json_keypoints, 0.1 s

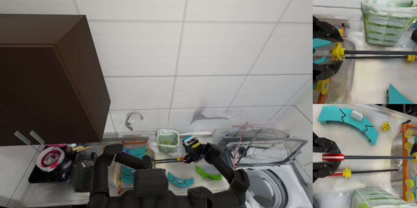R 399 -312 110, -4 43 -90, 100 7 -1, 16. L 380 -13 108, 68 -12 -73, -74 -5 -68, 46. Camera -107 -14 1352, 70 -3 -72, -1 -100 3
{"right": {"points": [403.9, -363.7, 218.5, 381.4, -313.3, 110.5, 417.3, -310.6, 110.2]}, "left": {"points": [299.1, 1.7, 195.0, 355.8, -14.5, 85.4, 404.5, -11.2, 130.2]}}

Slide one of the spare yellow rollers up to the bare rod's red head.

{"right": {"points": [404.0, -363.8, 218.5, 389.5, -312.7, 110.4, 409.4, -311.2, 110.3]}, "left": {"points": [298.1, 23.0, 192.3, 356.1, 0.1, 85.7, 399.4, 3.2, 124.5]}}
